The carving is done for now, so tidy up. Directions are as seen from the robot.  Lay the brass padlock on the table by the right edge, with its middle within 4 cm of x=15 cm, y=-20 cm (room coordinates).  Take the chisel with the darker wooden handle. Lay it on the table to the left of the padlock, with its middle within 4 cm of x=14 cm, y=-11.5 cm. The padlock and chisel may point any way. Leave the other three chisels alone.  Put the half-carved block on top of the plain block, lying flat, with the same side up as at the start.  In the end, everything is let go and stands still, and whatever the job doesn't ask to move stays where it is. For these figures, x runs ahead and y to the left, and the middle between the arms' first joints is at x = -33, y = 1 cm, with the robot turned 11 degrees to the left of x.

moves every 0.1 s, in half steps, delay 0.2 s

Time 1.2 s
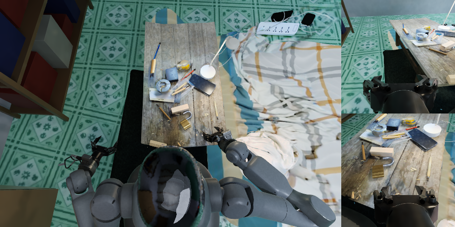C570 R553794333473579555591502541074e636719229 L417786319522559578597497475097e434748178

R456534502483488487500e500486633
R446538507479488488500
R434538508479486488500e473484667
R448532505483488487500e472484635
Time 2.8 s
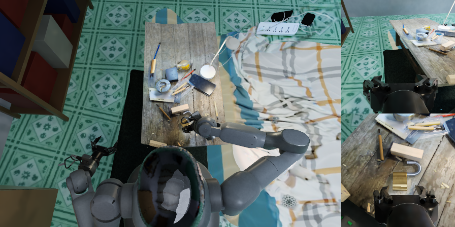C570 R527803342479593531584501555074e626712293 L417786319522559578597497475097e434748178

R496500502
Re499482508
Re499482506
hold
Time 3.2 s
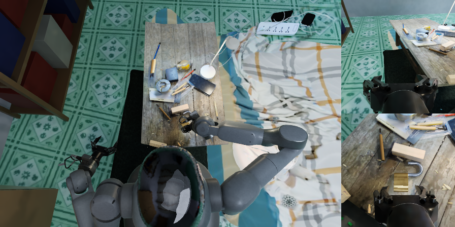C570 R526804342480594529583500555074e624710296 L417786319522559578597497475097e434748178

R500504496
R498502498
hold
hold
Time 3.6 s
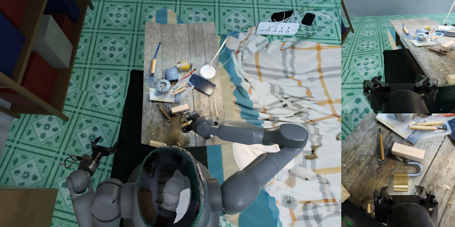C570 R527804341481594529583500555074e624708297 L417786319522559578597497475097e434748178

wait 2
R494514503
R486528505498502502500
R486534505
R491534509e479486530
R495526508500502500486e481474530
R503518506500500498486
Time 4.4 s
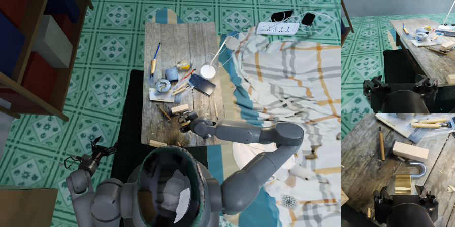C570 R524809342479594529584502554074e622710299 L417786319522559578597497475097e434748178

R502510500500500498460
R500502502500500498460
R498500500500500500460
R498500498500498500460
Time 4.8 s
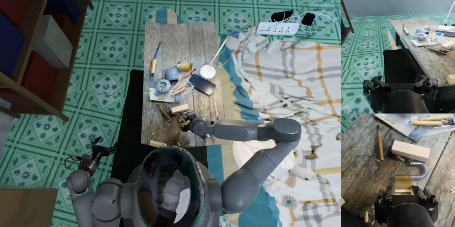C570 R524812343480594529584501554051e619707303 L417786319522559578597497475097e434748178

R500500498500498500460
R500500498500500500460
R500486498
R500470498
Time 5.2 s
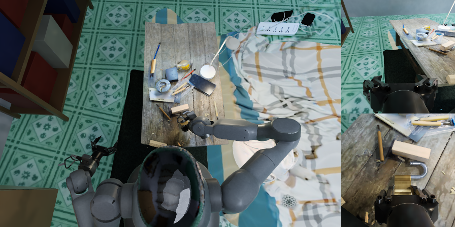C570 R524812344480594529584501554044e619707303 L417786319522559578597497475097e434748178

R498450504e502454504
R497438508e503444506
R498462504
R500488500
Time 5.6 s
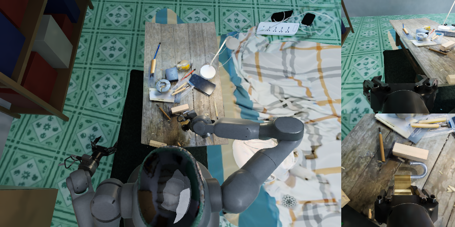C570 R524806343481594528585501553044e620703303 L417786319522559578597497475097e434748178

hold
R500496502
R498496502
R498496502
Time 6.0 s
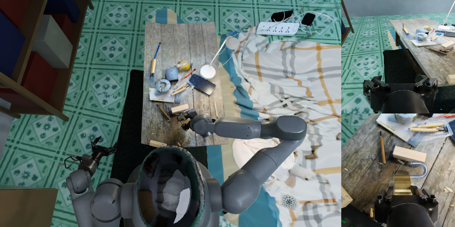C570 R524803343481594529584501554044e620699304 L417786319522559578597497475097e434748178

R498496502
R498496502
R498496502
R498496502
R498496502
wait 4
R512490501500492500490
R524478500500486500490
R549480504500478500490
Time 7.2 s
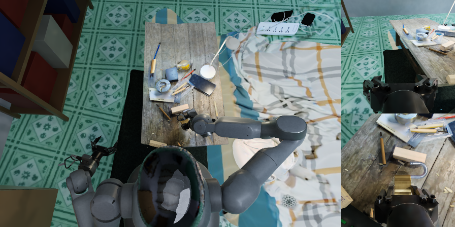C570 R524802343480594528583501555044e620698303 L417786319522559578597497475097e434748178

R560488503500468500490e532424455
R575498503500468498490e519396462
R580508501500468496490
R582514493496468496490
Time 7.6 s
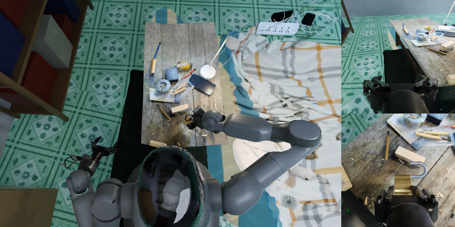C570 R531797344473593525570501572044e626690295 L417786319522559578597497475097e434748178

R578510499498468498490e517462460
R575506505500468498490e509462467
R574508499498468498490
R572508500498468498490
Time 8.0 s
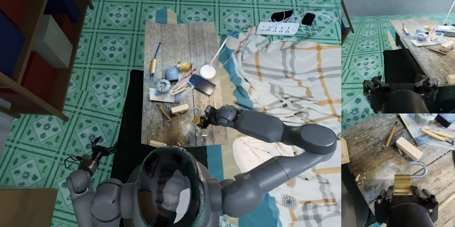C570 R544798344468593517547501588044e629678287 L417786319522559578597497475097e434748178

R575506503500468498490
R573504504500466500490e499478488
R571504504500466500490e499484492
R573510504500468496490
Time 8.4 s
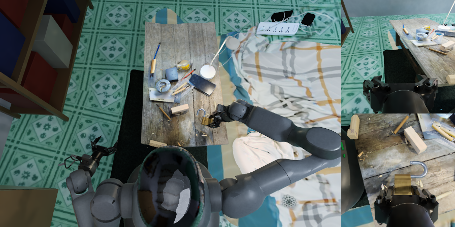C570 R558798344465593507522501598044e631674283 L417786319522559578597497475097e434748178

R562512502498472498490
R544510502498482500490
R532518503500488498490
R524524498500490498490
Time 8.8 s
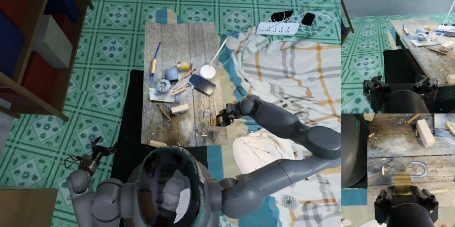C570 R569799345465594499499501600044e630672283 L417786319522559578597497475097e434748178

R520524496498492500490e501514506
R518520498498494500490e502514504
R514514501500494500490
R510510501
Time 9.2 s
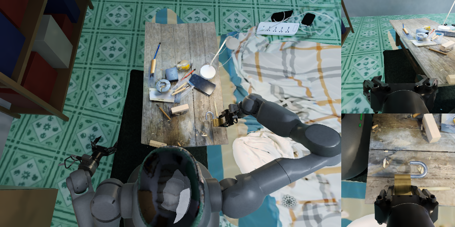C570 R574803344465594496491501600044e630673284 L417786319522559578597497475097e434748178

R510510499500496500490
R510510499
R510512499498496500490
R508512499
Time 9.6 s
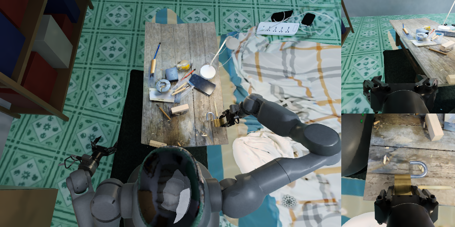C570 R575805345465594496488500599044e630674285 L417786319522559578597497475097e434748178

R508506499
R504502500
hold
hold
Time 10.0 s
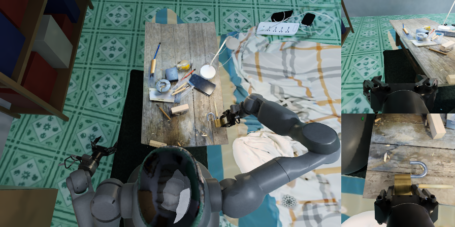C570 R577806345465594494486501599044e629675286 L417786319522559578597497475097e434748178

R506510499
R510518499
R510524497
R506524499
R504520498
R502516500
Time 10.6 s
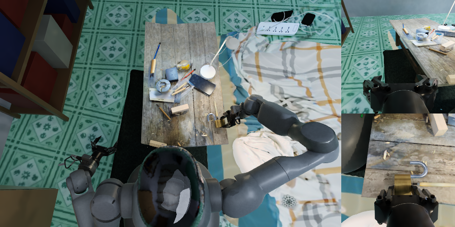C570 R578810345465594494486501599044e629676287 L417786319522559578597497475097e434748178

R500510500500498500514
R500504500500498500508
R502502500500500500506
R504504498
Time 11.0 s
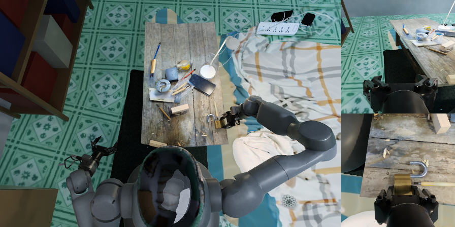C570 R578812345465594494486501599047e628677288 L417786319522559578597497475097e434748178

R504504498
R504504498
R504486498
R502468498
R502452498e519494462
R501446494e520496458
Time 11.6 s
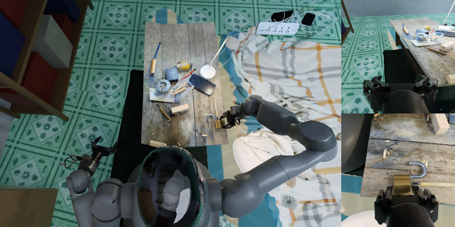C570 R578810345465594494486501599051e629677287 L417786319522559578597497475097e434748178

R498464500
R498488500
R501502494
R502502496
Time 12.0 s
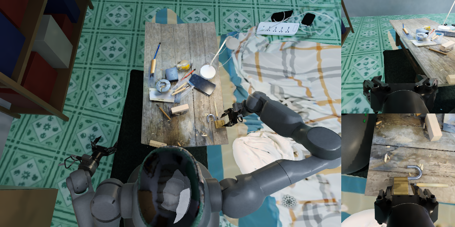C570 R578801345465594495486500599051e631675282 L417786319522559578597497475097e434748178

R502502496
R502502496
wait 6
R480488506500506500490
R459476510500514500490
R435476514502518500492
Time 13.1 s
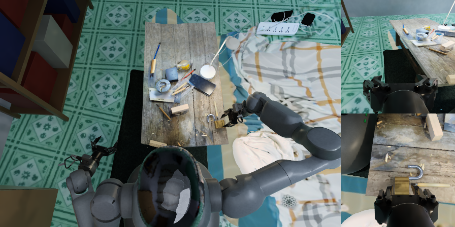C570 R578802345465594494487501599050e631675282 L417786319522559578597497475097e434748178

R427486515502520500500
R423492513500520502500e492512521
R447496509500512502500e495514514
R443494511500512502500
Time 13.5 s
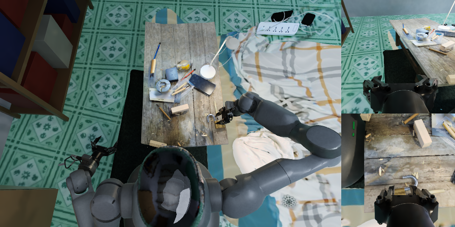C570 R566798347466594500503501600041e630674284 L417786319522559578597497475097e434748178

R433496516500520500500
R421498513500520500500
R445498509502512500500
R445498509502512500500
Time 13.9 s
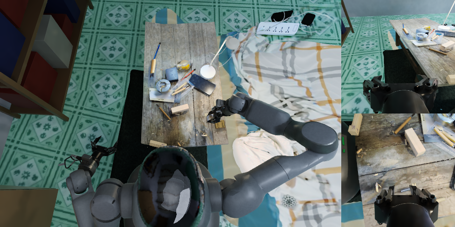C570 R554798350466594505517501599041e628676289 L417786319522559578597497475097e434748178

R433498512500518500500
R421498511500518502500
R443496509500512502500e467486539
R443498509500514500500e462482542
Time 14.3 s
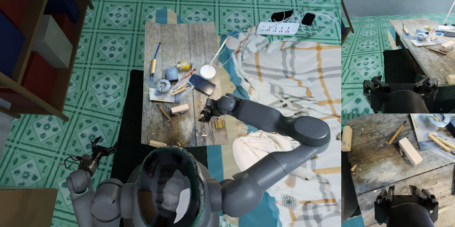C570 R543798352467594510530501596041e624677295 L417786319522559578597497475097e434748178

R437500516502518498500
R422502509500518500500
R442498507500512502500
R443496509500512502500e453484540
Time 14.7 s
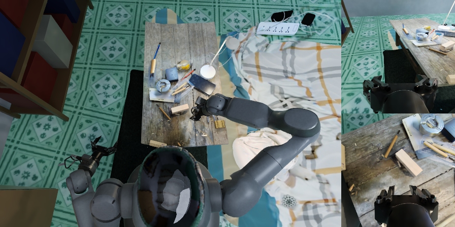C570 R531798355469594514543500590041e617677304 L417786319522559578597497475097e434748178

R435498514500520500500e438480550
R425500517502520498500
R445502509500512500500
R443500511500512500500
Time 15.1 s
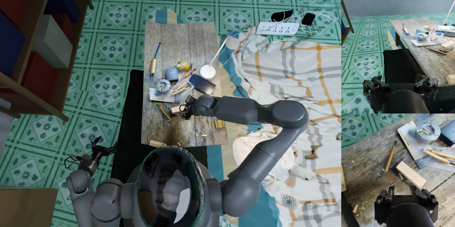C570 R519798357471594518555501584041e608676312 L417786319522559578597497475097e434748178

R433502518502520500500e424480543
R421500515502520502500e410472546
R449502511502512498500
R463514507500510498500
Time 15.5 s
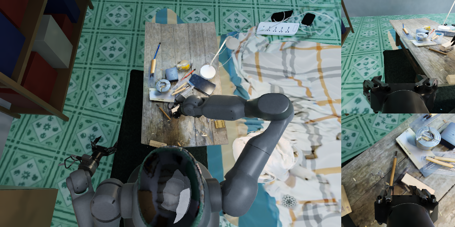C570 R506798359473594522566502576041e597676319 L417786319522559578597497475097e434748178

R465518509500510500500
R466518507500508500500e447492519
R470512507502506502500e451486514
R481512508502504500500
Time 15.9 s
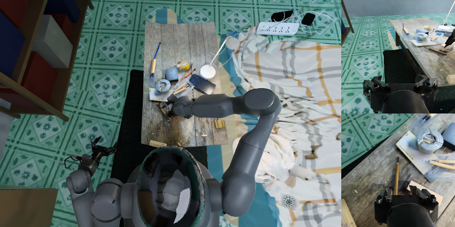C570 R499801361476594524572501570041e587675325 L417786319522559578597497475097e434748178

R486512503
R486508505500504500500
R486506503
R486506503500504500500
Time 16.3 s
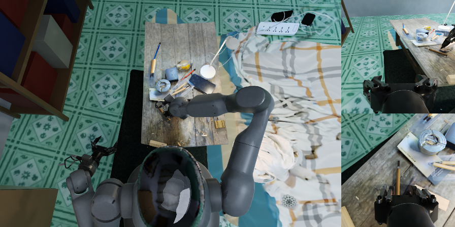C570 R495803362476594525574501568041e580674327 L417786319522559578597497475097e434748178

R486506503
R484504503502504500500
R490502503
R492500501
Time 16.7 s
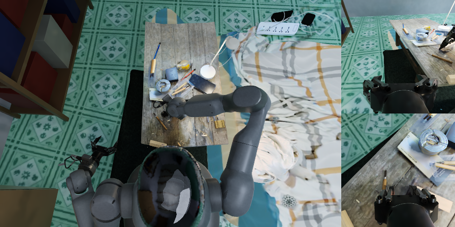C570 R493804362477594525575500566041e578676328 L417786319522559578597497475097e434748178

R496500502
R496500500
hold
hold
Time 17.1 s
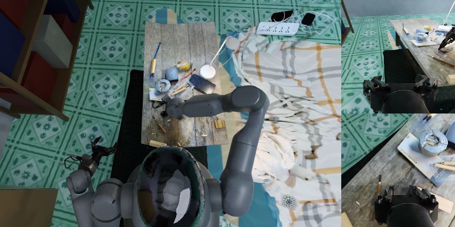C570 R493804362478594526576500565041e577676328 L417786319522559578597497475097e434748178

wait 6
R493484489
R486468475500502502500
R472474454500504502500
R468492439
R462500429498502502500e493532509
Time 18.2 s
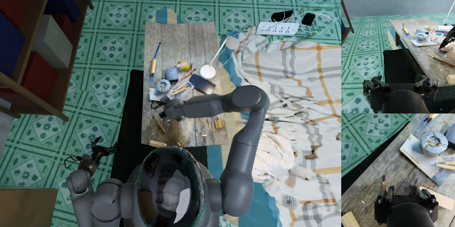C570 R491801359478594527577500564041e577675328 L417786319522559578597497475097e434748178

R473500450e505538508
R479524462498502502500
R484548473
R487554469e491566511
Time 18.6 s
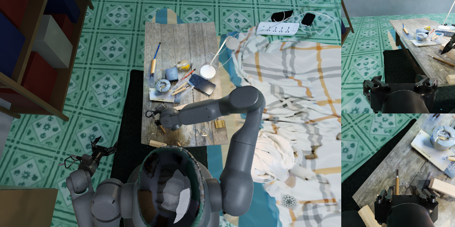C570 R485801348478594527579501562041e575680329 L417786319522559578597497475097e434748178

R497544486500500498486e505564506
R498536496498502502486
R500520504500502502464
R502508504500502500471
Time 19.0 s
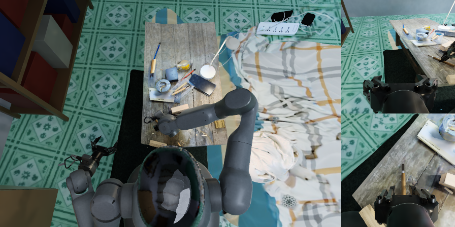C570 R482811344478594527579501561033e574690331 L417786319522559578597497475097e434748178

R502502504500500498483
R502500502500500498490
R502500502500500500490
R502500502500500500490
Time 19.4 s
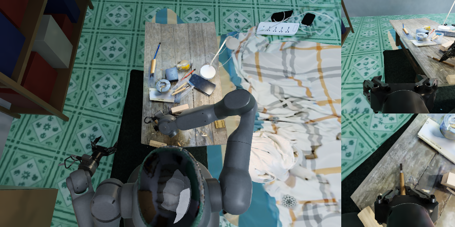C570 R482812344478594527580502561011e574692331 L417786319522559578597497475097e434748178

R502486502
R502470502
R500452502e528496494
R502446500e531500491
R498466498
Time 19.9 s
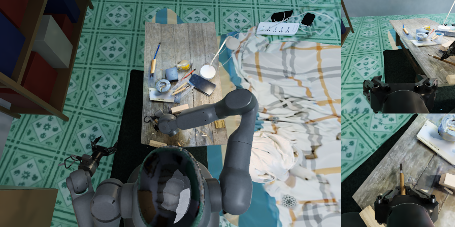C570 R483809344478594527580501561011e575690331 L417786319522559578597497475097e434748178

R498486502
hold
hold
R520492504
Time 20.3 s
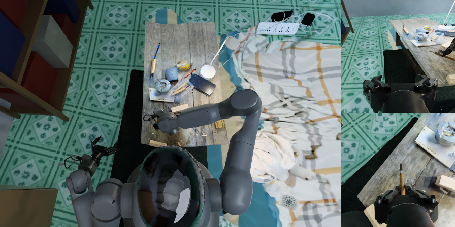C570 R482803344478594527580502560011e579690329 L417786319522559578597497475097e434748178

R541484506
R561488513502504500490
R573498512
R577502511500506498490
R553502507e546502480
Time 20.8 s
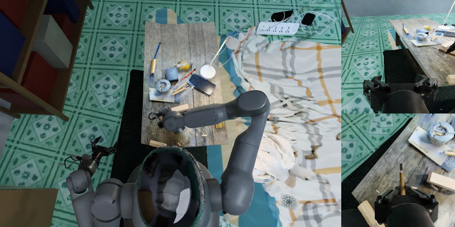C570 R490801346478593528580501560011e586688327 L417786319522559578597497475097e434748178

R549500508e548504476
R561500507500502500490
R577500511500506500490
R553502505
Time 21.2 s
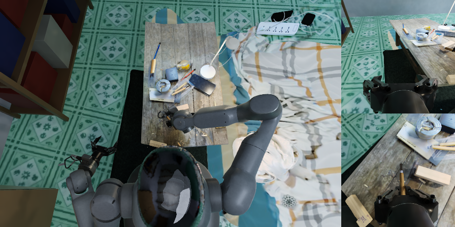C570 R502801348479594528581501558011e596687322 L417786319522559578597497475097e434748178

R553502507
R563502508500502500490
R579502513500506498490
R553502505e528480473
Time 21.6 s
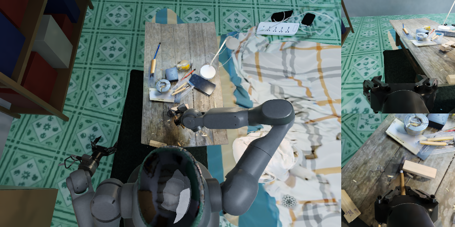C570 R513801349479593529582501557011e606686316 L417786319522559578597497475097e434748178

R551500508500504500490e526478474
R563502508500504500490
R581504511500506498490
R553502505
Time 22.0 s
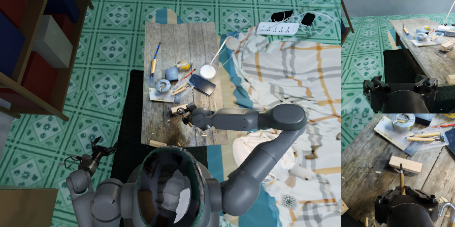C570 R525801352480593530584501554011e613683309 L417786319522559578597497475097e434748178

R551502506498504500490
R563502508498504500490e527480463
R582504515500506498490e530478457
R555504509
